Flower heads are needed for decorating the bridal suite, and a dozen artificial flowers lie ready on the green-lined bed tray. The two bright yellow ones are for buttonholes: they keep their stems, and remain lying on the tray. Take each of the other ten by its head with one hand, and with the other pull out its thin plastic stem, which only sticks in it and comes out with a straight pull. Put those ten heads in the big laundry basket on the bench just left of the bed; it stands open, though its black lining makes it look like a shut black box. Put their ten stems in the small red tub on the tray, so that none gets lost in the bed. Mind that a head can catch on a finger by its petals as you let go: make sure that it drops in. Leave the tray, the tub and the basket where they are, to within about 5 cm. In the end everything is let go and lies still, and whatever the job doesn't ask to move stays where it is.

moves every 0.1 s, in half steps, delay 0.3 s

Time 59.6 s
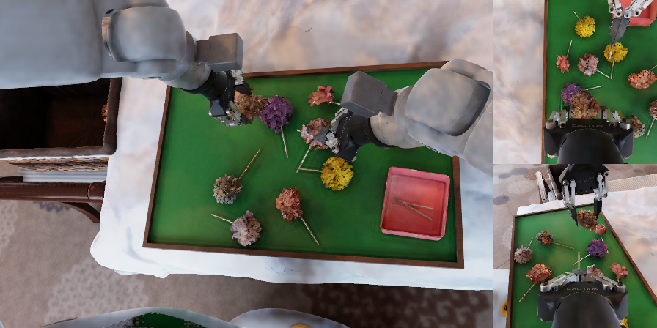C566 R476680319440577523535500594001e563563249 L445681340516598508495509401050e372547303

L202558629515460514490e454532501
L310532570510476510490e470520499
L314522545508480511490e472518498
L279514548511480512490e469520497
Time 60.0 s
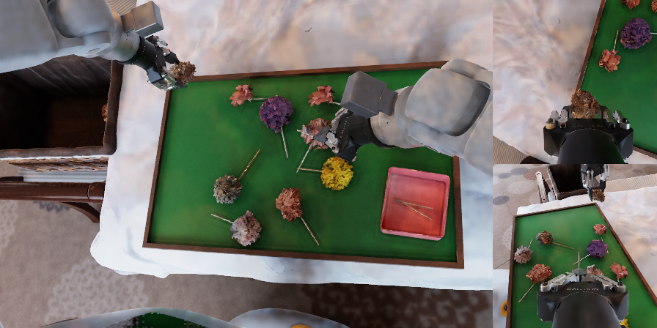C566 R476680319440577523535500594001e563563249 L407692368511598517521515403050e365551303

L230516534509476520490e462526495
L295504515507484517490e473520497
L383498507504492509490e486510498
L452498502e494504499
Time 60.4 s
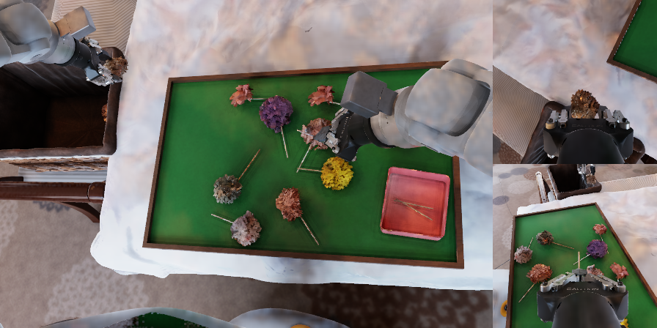C566 R476680319440577523535500594001e563563249 L356698382497596527537526411050e357556303

L491500501
hold
hold
hold
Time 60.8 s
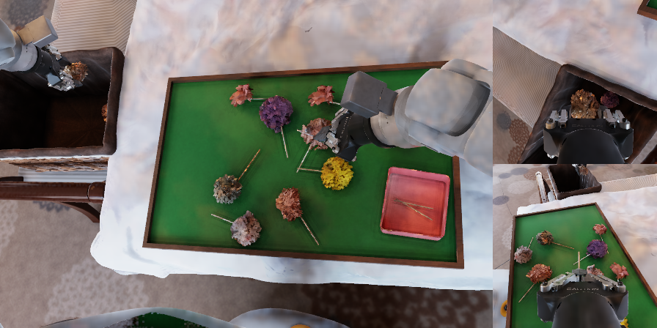C566 R476680319440577523535500594001e563563248 L334698383489595529539530413050e354559302

hold
R516506491 L500524500
R532512483499500496500 L500548503502500496490
R543516477497500495500 L500562503
R540514477497498495500 L498560504
R541516478 L500558507502502496490
R539514480499500496500 L500558507
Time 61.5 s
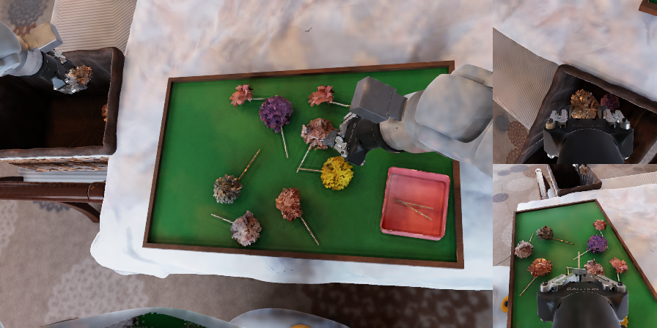C566 R480682317441578523535499594001e565563246 L334705384491595529540530413050e354563304

R541516478498500494500 L495560503
R540514477 L502558506502500496490
R542514476498500497500 L500558507
R540514477497500495500 L496558505502500496490
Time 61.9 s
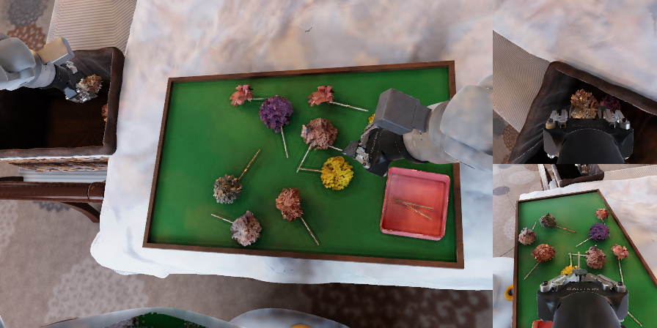C566 R488685313444580521534499594001e567563242 L333717384493595530540530413050e353573307

R539514480498498494500 L500560507
R541516478 L497560507502502496490
R541516478498500497500 L499558508
R542516480497500495500 L497558507
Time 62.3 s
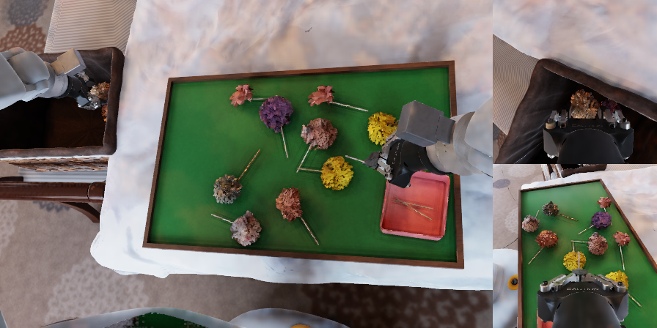C566 R496688308446582520533499594001e569563237 L333729385495595531541530414050e353584309

R541518481498500494500 L501558509502500496490
R541522481 L503558508
R536526482498500497500 L499558506502502496490
R535530483497500495500 L503558508
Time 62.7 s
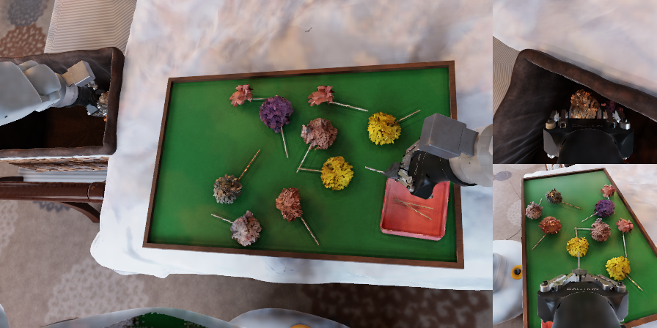C566 R504691303449584518532500595001e570563234 L332741386498595532541530414050e354597310

R530536484498500494500 L500554507
R527540483 L501550509502500499490
R523544484 L503526508503500498533
R522546487497500500500 L503506505502502499533
